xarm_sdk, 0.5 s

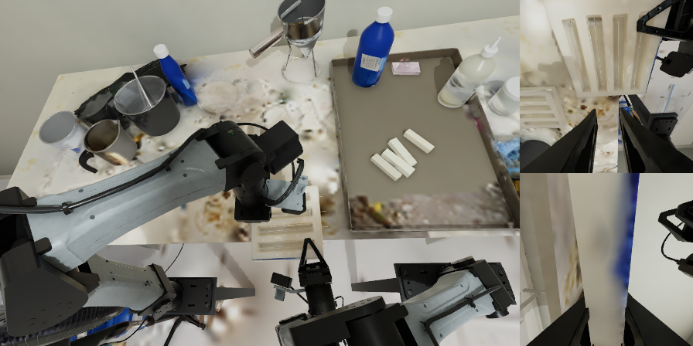R 95 -24 71, 99 9 -4, 3 12 99, 24. L 166 78 169, -1 2 -100, -100 7 1, 32. Camera -2 4 695, 43 12 -90, -4 -99 -15
right.set_servo_cartesian([94.6, -23.9, 71.3, 92.1, 6.6, 95.7])
right.set_gripper_position(209)
left.set_servo_cartesian([166.0, 78.5, 169.5, 179.5, 1.1, -94.1])
left.set_gripper_position(273)

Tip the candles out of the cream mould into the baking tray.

right.set_servo_cartesian([92.9, -28.1, 22.2, 92.1, 0.0, 94.5])
right.set_gripper_position(0)
left.set_servo_cartesian([156.6, 34.3, 123.7, 180.1, 0.4, -92.4])
